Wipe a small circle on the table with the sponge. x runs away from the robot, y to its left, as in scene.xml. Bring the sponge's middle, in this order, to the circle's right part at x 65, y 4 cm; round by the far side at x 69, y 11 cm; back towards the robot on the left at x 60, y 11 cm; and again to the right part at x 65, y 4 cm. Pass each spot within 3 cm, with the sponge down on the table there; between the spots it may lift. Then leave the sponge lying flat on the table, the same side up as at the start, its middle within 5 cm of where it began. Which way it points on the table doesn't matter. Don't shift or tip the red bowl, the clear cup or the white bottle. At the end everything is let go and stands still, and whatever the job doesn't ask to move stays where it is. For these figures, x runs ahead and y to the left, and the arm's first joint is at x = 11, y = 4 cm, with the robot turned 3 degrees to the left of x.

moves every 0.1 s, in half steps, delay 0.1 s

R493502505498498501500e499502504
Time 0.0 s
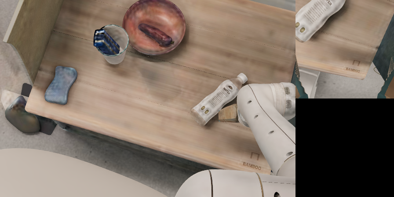C575 R570799313507600504400507499150e538659249

R470512517496490499500e499506520
R436524536491482499500e496514537
R399534551489472500500e493522558
R369542562487464500500e488530572
R344550563485460499500e484540586
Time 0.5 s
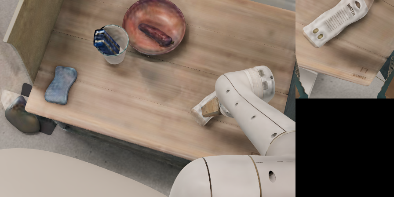C575 R555804320508600498402508483150e537662258

R318554561487458498500e479548595
R296554554487456500500e471554597
R280548545490454502500e466560600
R267542533494456502500e458566596
R262534518498460505500e454568591
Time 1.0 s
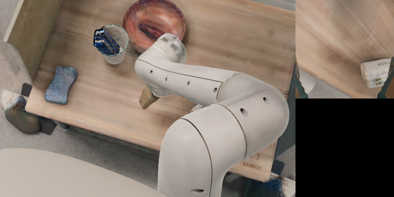C575 R508816334512599492415506447150e530675280

R261524503501462508500e450570584
R271510491504468511500e450570573
R284498480503474514500e449566565
R310490475502480512500e452562556
R335484472504486511500e455556546
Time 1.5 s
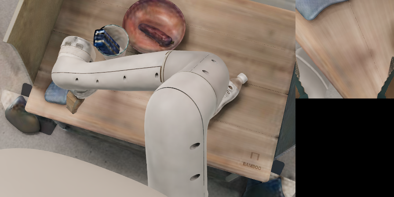C575 R452819334507600497433503426150e519692299

R367480473502490512500e464544534
R403482480502494510500e474532522
R445490488502498506500e484520514
R476496494e493508505
R495500498
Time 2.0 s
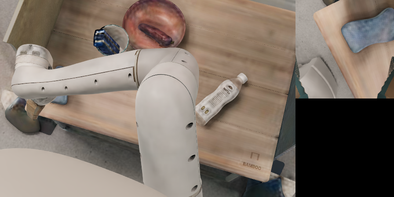C575 R427816329500600500438500422150e511701306

hold
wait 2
R501502515500488500500
R505506530500476500500
R511518549500468500500
R515528558498462501500
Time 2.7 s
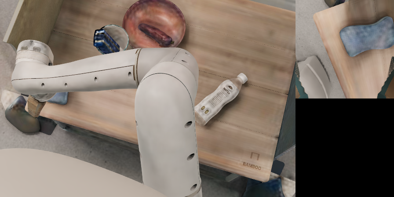C575 R427816333499600500449500414150e511702307

R515542558499462498500
R513552555499466498500
R510568539500476500500
R508580527500486500500
R505562509497492499500
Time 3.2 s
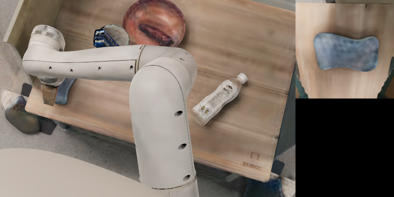C575 R430829346499600500477500403150e509711312

R501538502
R501520502
R503516501
R501508502500500500460
R501502502500500500460
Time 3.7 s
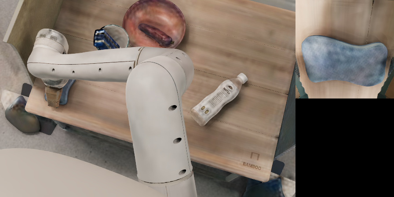C575 R430837347500600499479499402143e508716315

R501500502502500499460
R501500502502500499478
R503500501500500500482
R503500501500500500482
R503500501500500500482
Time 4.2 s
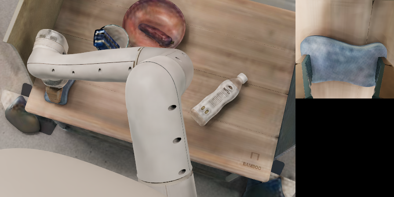C575 R430837347500600500479500402114e508716315

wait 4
R506490498
R509480497500504500490
R532468488500510500490
R550464480500514500490
R582470473500522500490
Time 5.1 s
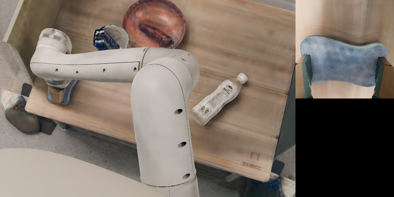C575 R434833346500600500474500403113e513713312

R600478464500526500490
R619486464500530500490
R626490465500534500490
R632496471500534500490
R634498475500534500490
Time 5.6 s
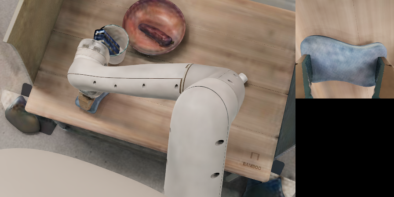C575 R462829337500600500450500413113e534705298

R635498485500536500490
R638498493500536500490
R635502502500534500490
R630506506500534500490
R617512513500532500490
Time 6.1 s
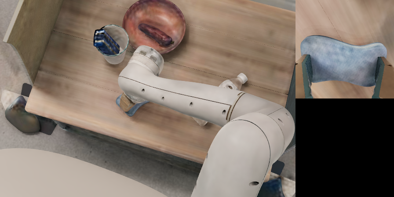C575 R495829335500600500426500432112e553702280

R608516516500528500484
R584522514500516500500
R568524512
R543526508
R529526504
